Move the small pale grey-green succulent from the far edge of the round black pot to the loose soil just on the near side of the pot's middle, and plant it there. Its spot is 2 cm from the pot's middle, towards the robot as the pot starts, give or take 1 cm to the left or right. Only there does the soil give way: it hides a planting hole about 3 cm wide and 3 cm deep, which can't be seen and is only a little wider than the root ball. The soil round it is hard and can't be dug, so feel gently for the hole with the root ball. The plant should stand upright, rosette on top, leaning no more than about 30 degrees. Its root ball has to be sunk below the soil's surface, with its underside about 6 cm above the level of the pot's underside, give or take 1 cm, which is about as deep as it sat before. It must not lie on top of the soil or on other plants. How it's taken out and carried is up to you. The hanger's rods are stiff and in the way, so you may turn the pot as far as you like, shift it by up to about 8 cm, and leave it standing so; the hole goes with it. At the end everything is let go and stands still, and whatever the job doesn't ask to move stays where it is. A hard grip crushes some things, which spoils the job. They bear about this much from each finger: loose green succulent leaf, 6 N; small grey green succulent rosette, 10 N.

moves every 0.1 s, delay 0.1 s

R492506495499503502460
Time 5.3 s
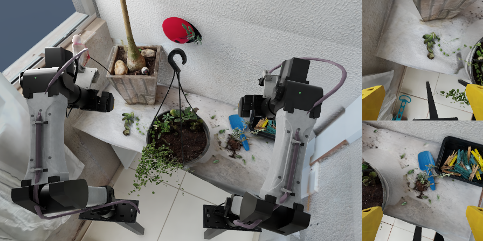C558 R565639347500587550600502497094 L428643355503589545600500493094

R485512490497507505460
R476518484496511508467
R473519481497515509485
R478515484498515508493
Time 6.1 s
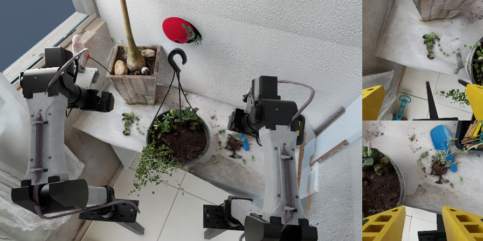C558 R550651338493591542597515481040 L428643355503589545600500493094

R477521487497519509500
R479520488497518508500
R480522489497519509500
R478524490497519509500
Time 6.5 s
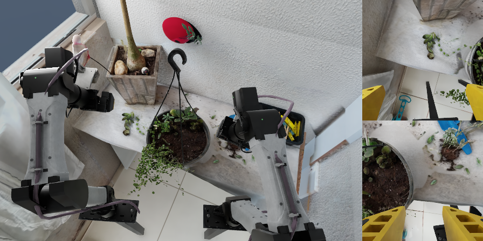C558 R541659333491592538592522469040 L428643355503589545600500493094

R479524489497518508500
R478526490497518508500
R479526492497518508500
R481526492497518508500
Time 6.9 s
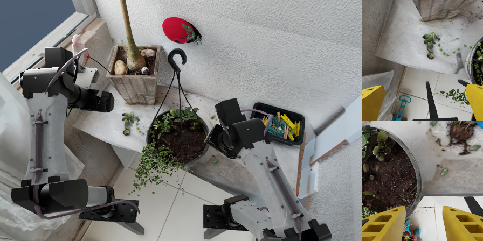C558 R533668330487593535585528456040 L428643355503589545600500493094

R489517495498515505500
R491514496499513504500
R491512499500511504500
R491513498499510503500
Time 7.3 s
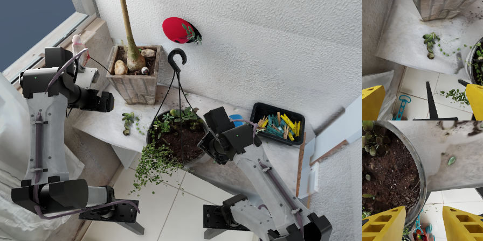C558 R527675328485593533578532446040 L428643355503589545600500493094

R493511498499509503500
R494509499500507502500
R496508499500506501500
R496507499500505501500
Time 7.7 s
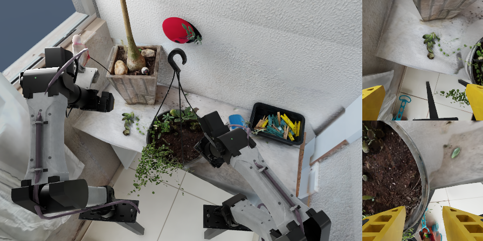C558 R524678327484593532573533441040 L428643355503589545600500493094

R496507500501505501500
R496507500501505501500
R497506500501505501500
R499503501501504500500
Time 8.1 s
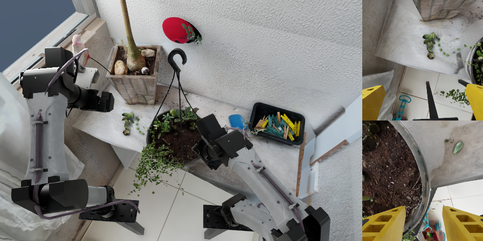C558 R522680326483593532571534439040 L428643355503589545600500493094

R500501502501503500500
R501500502
R501500502
R501500502
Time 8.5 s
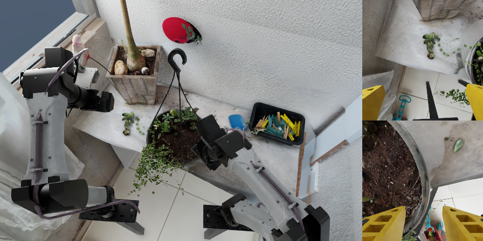C558 R522681326483593532570534437040 L428643355503589545600500493094

R501500502
R501500502
hold
hold
hold
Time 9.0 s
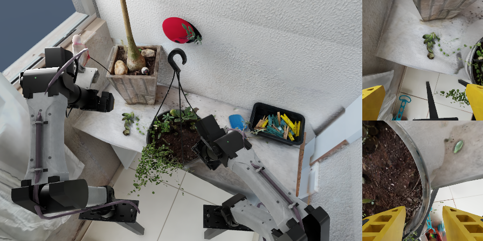C558 R522681327484593533569535436040 L428643355503589545600500493094

hold
R500510501
R499520503
R500527502
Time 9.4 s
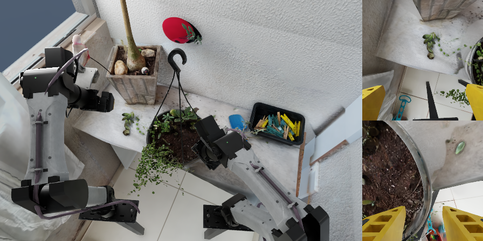C558 R522683327483592534569536437040 L428643355503589545600500493094

R500529502
R501520501
R502510499
R501502500
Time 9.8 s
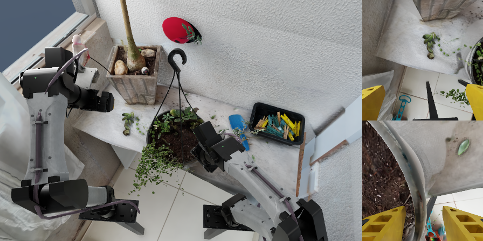C558 R521691328484593534569535437040 L428643355503589545600500493094

hold
hold
hold
R501498500500499499467 L504502500500505500460
R501495500500499499467 L508504500501509499460
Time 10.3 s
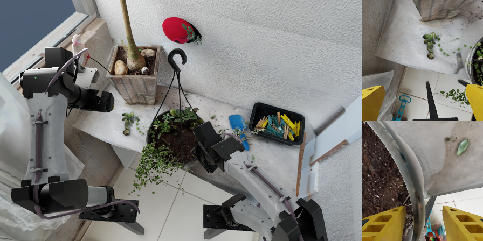C558 R521691328484593534569535437031 L428643355503589545600500493084

R504494503500496499486 L514508499502517498460
R508494504498492498500 L519510499503522497475
R512495511499485498500 L523508498504526497487
R514495518500480499500 L524506498505528496500
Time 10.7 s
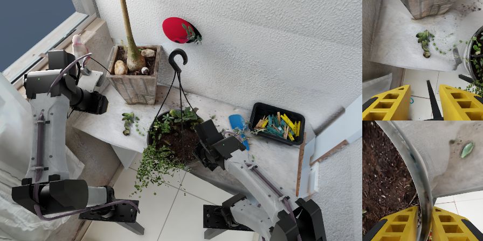C558 R521690329482592534570537438012 L431646355509590543598499482032

R514495522500477499490 L525506499506529496500
R513495526501474499490 L526507500506529496500
R510494529503473499504 L526508499507529496500
R508494530503472500500 L526509500507529495500
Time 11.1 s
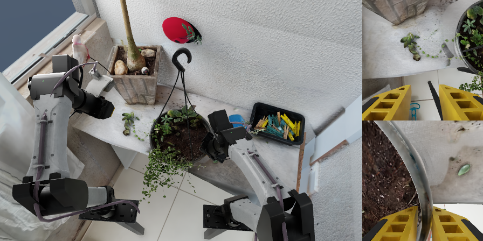C558 R527690334477593527580534451012 L437649355522589540591496458031

R506495531504472500500 L527510500506529495500
R505495533504471500500 L528510501506530495500
R503495533505471501500 L529513502506530495500
R500500500500500500500 L500500500500500500500
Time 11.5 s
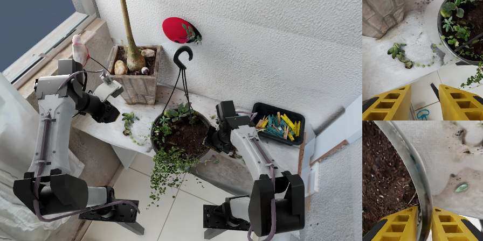C558 R530691340473594521588533465012 L443653354535586536576496436031

R500500500500500500500 L500500500500500500500
R497500491500507500500 L499497500
R499500491499507500500 L502496500
R498500493498505501500 L502496500
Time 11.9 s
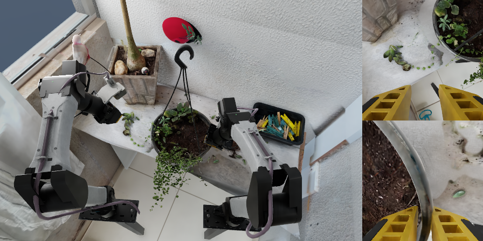C558 R531691343473594520590532471012 L445655355538587533572495431031

R498500495498504501500 L501496500
R498500495498504501500 L501496500
R498500495498503502500 L501496500
R499500495498503502500 L502496500
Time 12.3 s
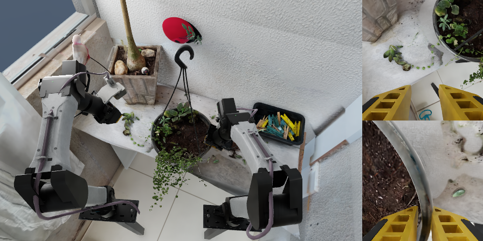C558 R531691342474594520590532470011 L445655355538587533572495431031

R500500501498499502500 L506498500502505499500
R502500506498495501500 L509499499503510498500
R502500516499487501500 L515503499503516497500
R503500526500479502500 L520506498503521496500
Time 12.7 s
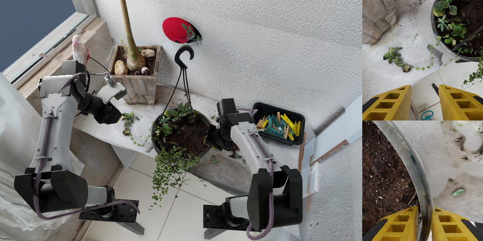C558 R531691342474594520590532469011 L445655355539586533570496429031

R504501533502474502500 L524512498503525496500
R503501539504471502500 L525517499502526496500
R500501542505469502500 L527522500501527496500
R498501543506468502500 L527526501500527495500
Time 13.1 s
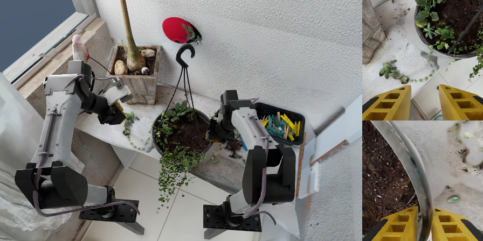C558 R533691348470595507594531484011 L452656355549583527550499414031

R495501542507469503500 L527528504501526495500
R500500500500500500500 L500500500500500500500
R500500500500500500500 L500500500500500500500
R502500490500504500500 L499498499
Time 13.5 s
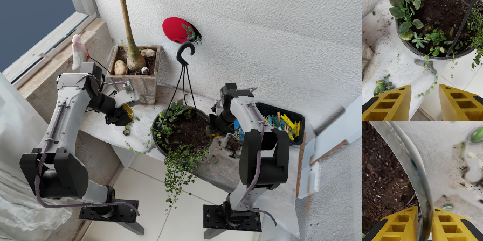C558 R534691352469595502595531494011 L458660355555581519534499406031

R501500495
R501500496
R501500498
hold
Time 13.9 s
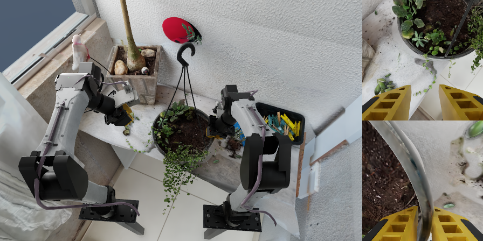C558 R534691351470595504595531492011 L458659355555581520535499406031

hold
R501500502500496500500
R500500507500492500500
R499500514501486500500
R499500522501480500500
R497499529503475501500 L504507502500504499500
R496499534505472502500 L509512503500508499500
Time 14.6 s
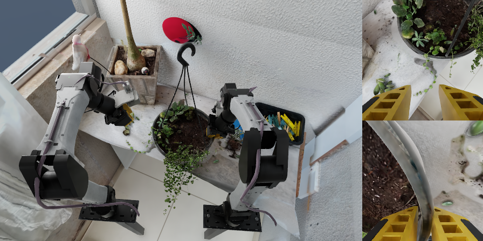C558 R534691351470595498595530493011 L458660355555582519535499406031

R494499536507472503500 L513519504500512498500
R492499534508474504500 L516521504501515497500
R492499531508476504500 L516522502500514496500
R492499526508481504500 L513516500500511497500
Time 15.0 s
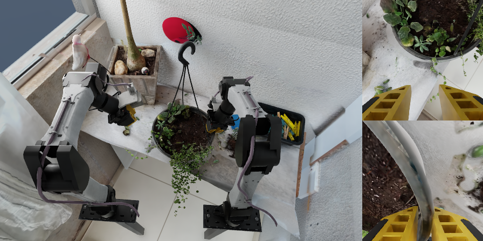C558 R534691358472595489595529512011 L460664357557581513525498403031

R491499524507483504500 L512514499500509497500
R491499522507484504500 L511513500501508497500
R490499522507484504500 L510514500500508497500
R490499520507485504500 L510514499499507497500
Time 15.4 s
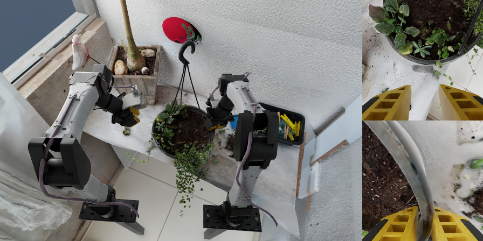C558 R534691361472595487593530519011 L463667358559580509516499401031

R490499520506485504500 L510514498499507498500
R490499520506485504500 L510513498499507498500
R490499519506486504500 L509513498499507498500
R490499517506487504500 L507511498499505498500
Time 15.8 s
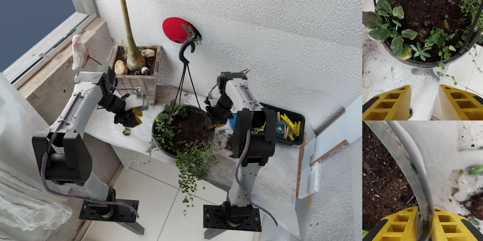C558 R534691363473595486592530524011 L465670358560580505510498401031

R490499516506488504500 L506508498500504498500
R490499515506489504500 L505506498500502498500
R491499514506490504500 L505506498
R491499514506490504500 L504506497
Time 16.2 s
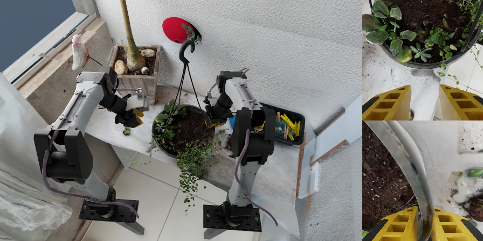C558 R534691363473595486592530526011 L466671359560580504507499400031

R491499514506490504500 L504507496
R491499512506491504500 L503505497
R493499509505493504500 L503502499
R493499508504494503500
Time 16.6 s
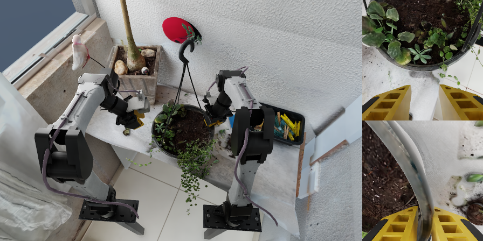C558 R533691365473595486591530530011 L466672358561579502507498400031

R494500506503495503500
R495500504502497503500
R497500501
R498500500
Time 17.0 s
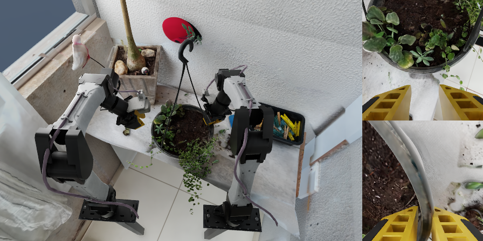C558 R532691367472595488589530535011 L467672358562579502506498400031

R498500499
R499500499
R499500498
R499501498499500501529 L504503500500500501500
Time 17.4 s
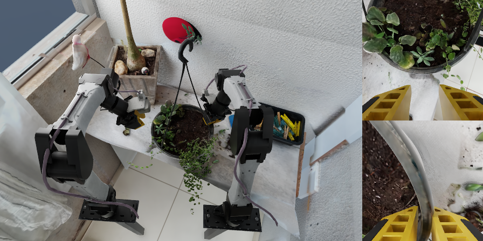C558 R532691367472595489588530536011 L467672358562579502506498400031

R499501499499500501529 L508505500500500503500
R504490497498503500516 L513508500499500506500
R510478499497506499500 L514510500499500508500
R519467501498510503500 L512512501499499509500
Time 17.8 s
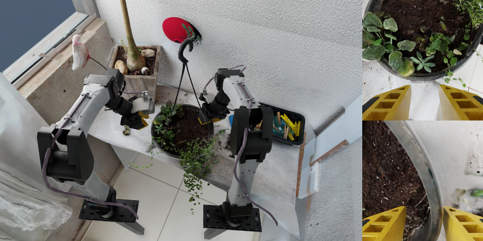C558 R530690368467594489586534539039 L471674358561580502503500400031

R526464502499514507500 L509514501498498510500
R528470500498514507500 L505512501498497509500
R533477497499515510500 L506514501498497509500
R537483494499517513500 L507516502499497509500
